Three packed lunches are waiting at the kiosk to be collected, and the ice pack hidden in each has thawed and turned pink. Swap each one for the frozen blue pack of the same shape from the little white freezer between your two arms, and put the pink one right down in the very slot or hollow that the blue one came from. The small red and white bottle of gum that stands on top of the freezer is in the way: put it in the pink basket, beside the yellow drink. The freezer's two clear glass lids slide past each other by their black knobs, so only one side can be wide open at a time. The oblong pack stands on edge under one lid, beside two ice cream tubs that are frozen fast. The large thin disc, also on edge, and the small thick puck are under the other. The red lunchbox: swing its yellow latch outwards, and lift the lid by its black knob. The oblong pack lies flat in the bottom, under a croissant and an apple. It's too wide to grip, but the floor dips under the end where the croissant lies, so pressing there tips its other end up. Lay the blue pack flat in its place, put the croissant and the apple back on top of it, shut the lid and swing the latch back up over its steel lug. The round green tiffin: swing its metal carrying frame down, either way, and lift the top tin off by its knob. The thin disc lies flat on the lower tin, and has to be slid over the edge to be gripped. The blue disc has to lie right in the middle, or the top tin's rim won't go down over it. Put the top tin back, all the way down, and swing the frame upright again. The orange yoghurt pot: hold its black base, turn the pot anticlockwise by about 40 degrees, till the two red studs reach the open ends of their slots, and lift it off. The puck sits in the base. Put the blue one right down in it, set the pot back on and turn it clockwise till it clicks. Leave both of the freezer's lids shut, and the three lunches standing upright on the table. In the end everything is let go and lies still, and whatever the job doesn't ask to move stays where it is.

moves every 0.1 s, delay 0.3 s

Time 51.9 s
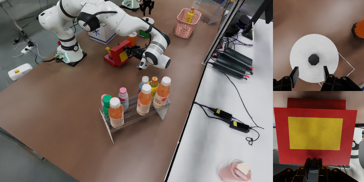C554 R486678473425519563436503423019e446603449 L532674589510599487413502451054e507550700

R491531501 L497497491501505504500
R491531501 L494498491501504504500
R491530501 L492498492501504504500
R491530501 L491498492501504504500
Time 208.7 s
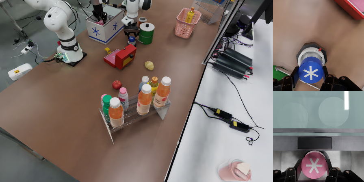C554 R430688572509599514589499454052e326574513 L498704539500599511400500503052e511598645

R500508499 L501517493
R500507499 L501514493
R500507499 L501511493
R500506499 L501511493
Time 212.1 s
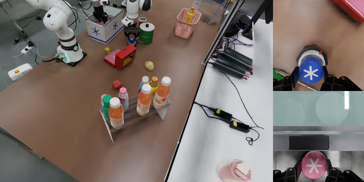C554 R431690571508599514589499454052e329573515 L499705537501599510400500503052e511599645

R499503501 L500502501
R499503501 L500504501499500501490
R499503501 L500507501
R499503501 L500508501
R499503501 L500510500
R499503501 L500510500
R499503501 L501510499
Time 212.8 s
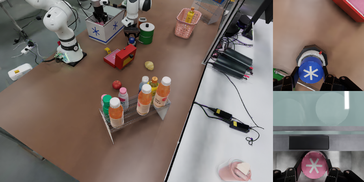C554 R431690571508599514589499454052e329573515 L499705538500599511400500503052e511600644

R499503501 L501510499
R499503501 L501508499
R499503501 L502505499
R499503501 L502503499
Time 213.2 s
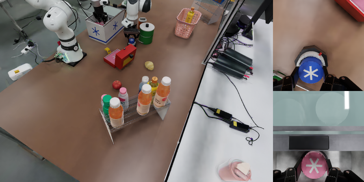C554 R431690571508599514589499454052e329573515 L498708538500599511400500503052e511601644

R499503501 L502502499
R499503501 L502501499
R499503501 L502501499
R499503501 L502501500
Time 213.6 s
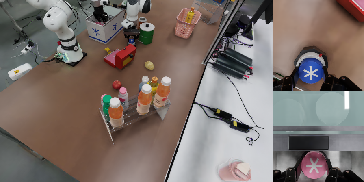C554 R431690571508599514589499454052e329573515 L498709538500599511400499503052e511601644

R499503501 L502502501
R499503501 L501501502
R499503501 L501500502
R499503501 L501500502
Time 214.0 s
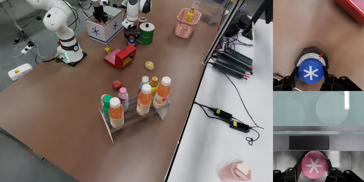C554 R431690571508599514589499454052e329573515 L498709537499600510400499502052e511601644

R499503501 L501500502
R499503501 L501500503
R499503501500500501516 L501500503500500499517
R499503501500500501516 L501500502500500499517
R499503501500500501516 L501500502501500500517
R499502501500500501510 L501500502501499500510
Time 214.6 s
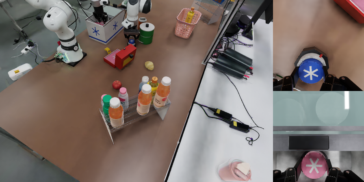C554 R431690571508599514589500454052e329573515 L498709537500600509400499503052e512601644

L500497500
R500498502 L498496499
R500498502 L497496499
R501497502 L497496499
